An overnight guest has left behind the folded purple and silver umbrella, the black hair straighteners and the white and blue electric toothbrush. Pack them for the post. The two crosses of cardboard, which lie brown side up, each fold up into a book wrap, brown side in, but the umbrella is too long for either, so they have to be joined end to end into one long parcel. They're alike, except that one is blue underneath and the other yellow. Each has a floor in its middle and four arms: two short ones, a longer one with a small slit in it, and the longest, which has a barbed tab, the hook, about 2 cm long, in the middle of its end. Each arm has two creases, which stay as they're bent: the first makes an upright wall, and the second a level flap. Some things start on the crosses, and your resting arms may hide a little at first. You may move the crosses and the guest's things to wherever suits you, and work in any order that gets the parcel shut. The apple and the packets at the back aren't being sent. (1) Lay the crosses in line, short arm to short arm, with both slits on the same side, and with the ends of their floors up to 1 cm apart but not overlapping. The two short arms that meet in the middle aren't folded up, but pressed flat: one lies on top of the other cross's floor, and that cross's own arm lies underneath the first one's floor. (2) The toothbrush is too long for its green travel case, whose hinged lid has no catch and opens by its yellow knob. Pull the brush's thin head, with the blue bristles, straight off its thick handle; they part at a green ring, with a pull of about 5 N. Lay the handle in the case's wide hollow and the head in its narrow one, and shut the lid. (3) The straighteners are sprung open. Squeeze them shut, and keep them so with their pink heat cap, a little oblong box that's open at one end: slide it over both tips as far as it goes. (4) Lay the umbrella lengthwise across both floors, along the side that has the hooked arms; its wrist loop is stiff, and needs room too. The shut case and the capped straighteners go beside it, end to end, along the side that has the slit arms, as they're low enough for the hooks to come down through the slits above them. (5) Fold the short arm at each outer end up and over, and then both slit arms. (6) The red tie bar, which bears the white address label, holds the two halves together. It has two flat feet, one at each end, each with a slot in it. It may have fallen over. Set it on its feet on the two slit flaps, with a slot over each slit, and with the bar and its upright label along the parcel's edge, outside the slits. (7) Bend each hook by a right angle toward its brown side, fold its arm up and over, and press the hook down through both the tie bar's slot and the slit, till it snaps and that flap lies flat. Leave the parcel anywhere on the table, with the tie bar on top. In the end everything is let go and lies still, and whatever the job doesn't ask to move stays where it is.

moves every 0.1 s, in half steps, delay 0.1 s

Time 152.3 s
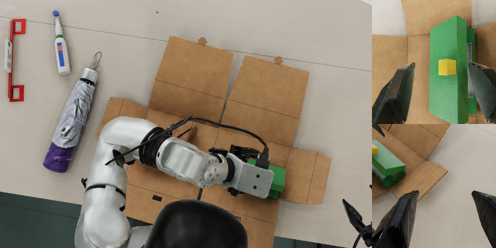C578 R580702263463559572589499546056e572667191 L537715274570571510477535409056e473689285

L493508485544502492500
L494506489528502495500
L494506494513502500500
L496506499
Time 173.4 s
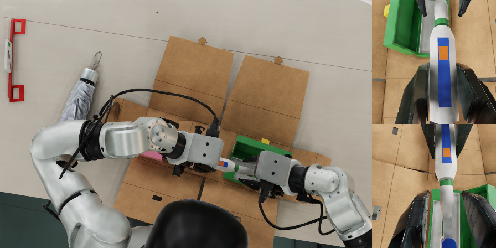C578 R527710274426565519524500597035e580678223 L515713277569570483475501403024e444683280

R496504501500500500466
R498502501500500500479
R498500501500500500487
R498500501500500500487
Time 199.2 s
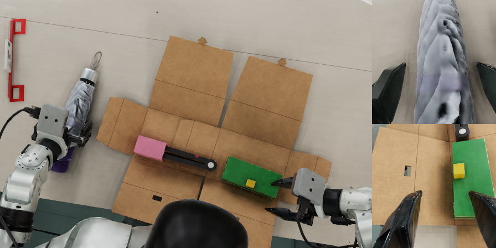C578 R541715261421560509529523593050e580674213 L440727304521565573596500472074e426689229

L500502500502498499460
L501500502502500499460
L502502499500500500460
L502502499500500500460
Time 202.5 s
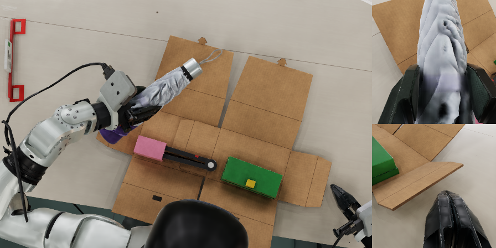C578 R576723268451533581586499552000e573685200 L486703307578548541554482418041e425680255

R504508492 L572494482509544497490
R503506495 L568496477510544499490
R503506495 L563496475509546501490
R503506495 L558496472509546503490
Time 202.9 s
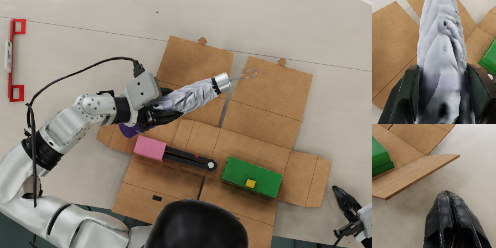C578 R577724267453534581586499551000e573687200 L498702304586546522531486406041e429681264

R501504497 L550496473511544507490
L543500471509542510490
L535498474511542513490
L532496475513542513490
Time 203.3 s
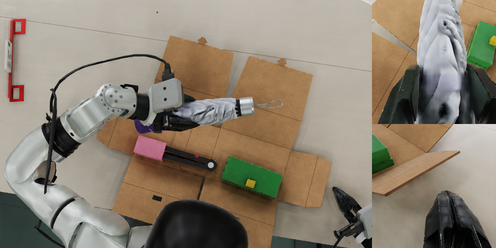C578 R577725267453535581586499550000e573687200 L507703299587550501506491401041e435682271

L524496477514540516490
L520494477514540516490
L513502481514534516490
L508514487511528515490
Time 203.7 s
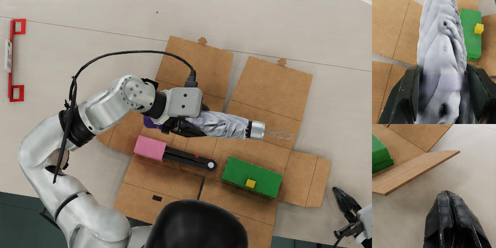C578 R577725267453535581586499550000e573687200 L511703294579559484482497402041e440681277

L504530494509518510490
L506534500507510502490
L506524504506504498490
L506518506507502496490
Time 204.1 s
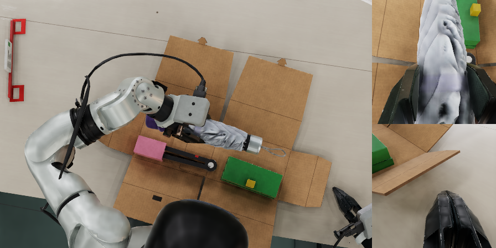C578 R577725267453535581586499550000e573687200 L511710292573565477473497404041e442682278

L507512508506502494490
L508512506506502494490
L509506508506502494490
L509504508506502494490
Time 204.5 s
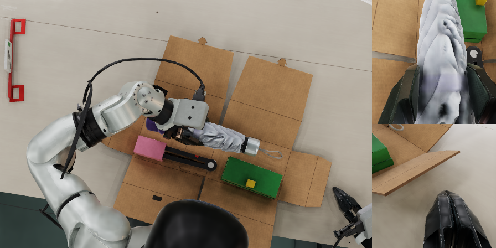C578 R577725267453535581586499550000e573687200 L511716292572565478473497404041e442684278

L509502508506502494490
L509500508506502494490
L508500506504502494490
L508498506504502494490
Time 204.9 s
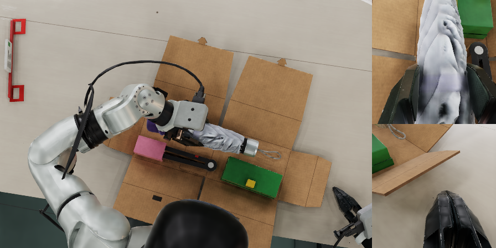C578 R577725267453535581586499550000e573687200 L511719292573565478473498404041e442686277

L508492506504502494490
L509486508506502494490
L510484505506502494490
L510484505504502494490
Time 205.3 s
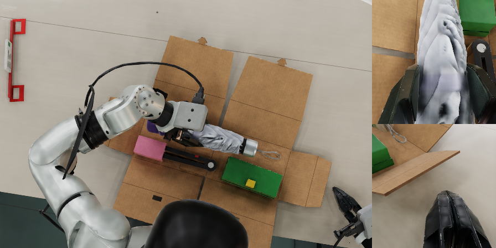C578 R577725267453535581586499550000e573687200 L511720292573565478473498404041e442686277

L510482505504504494490
L510482505504504494490
L508486504505502496490
L503490503
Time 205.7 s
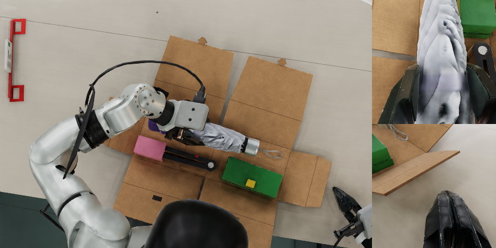C578 R577725267453535581586499550000e573687200 L511719293573565479473499404041e442686277

L503492501
L501494504
hold
hold
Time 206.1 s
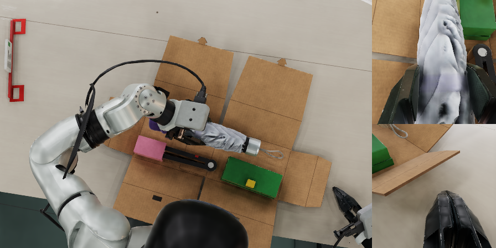C578 R577725267453535581586499550000e573687200 L512719293574564479472501404041e443686277

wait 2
L500512500
L499522498
L499528498501502502490
L499528498
L499526498
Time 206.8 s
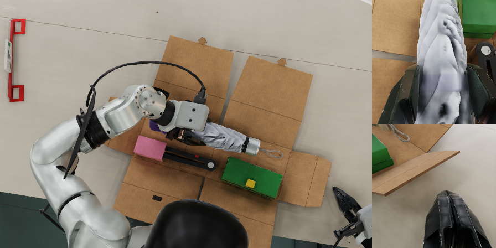C578 R577725267453535581586499550000e573687200 L512721293574564479472501404041e443687277

L499522496
L497522497
L499522498
L499520498
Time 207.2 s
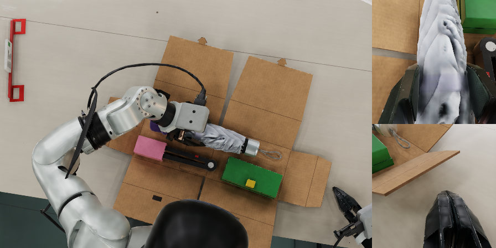C578 R577725267453535581586499550000e573687200 L512723293574564479472501404041e443688277

L499516496
L499510496
L499508496499502503514
L499508496499502503514
